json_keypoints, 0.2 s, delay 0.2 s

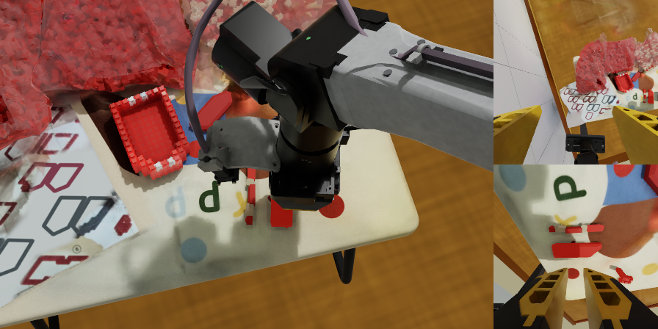R 258 -61 45, -1 0 -100, 100 -6 -1, 20. L 273 359 315, 48 2 -87, 2 -100 -1, 94. Camera -2 4 703, 39 -1 -92, -1 -100 1
{"right": {"points": [258.7, -61.1, 165.0, 238.1, -59.6, 45.2, 277.8, -62.0, 44.9]}, "left": {"points": [214.9, 355.9, 419.6, 274.4, 301.9, 313.8, 271.6, 415.6, 315.4]}}

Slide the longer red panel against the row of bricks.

{"right": {"points": [256.8, -66.0, 151.3, 232.4, -69.4, 32.1, 272.4, -71.1, 30.7]}, "left": {"points": [214.9, 355.9, 419.7, 274.4, 301.8, 314.0, 271.6, 415.7, 315.6]}}
